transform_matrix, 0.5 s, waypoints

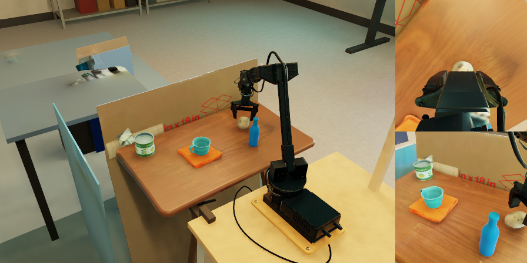R 360 -146 44, 3 0 -100, -68 -74 -2, 49. Camera -459 573 735, 69 -44 -58, -54 -84 0
matrix: 0.736 -0.677 0.027 0.360 -0.677 -0.736 -0.003 -0.146 0.022 -0.016 -1.000 0.044; gripper: 0.049

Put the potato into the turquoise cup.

matrix: 0.736 -0.677 0.009 0.356 -0.677 -0.736 0.005 -0.142 0.004 -0.010 -1.000 0.026; gripper: 0.024
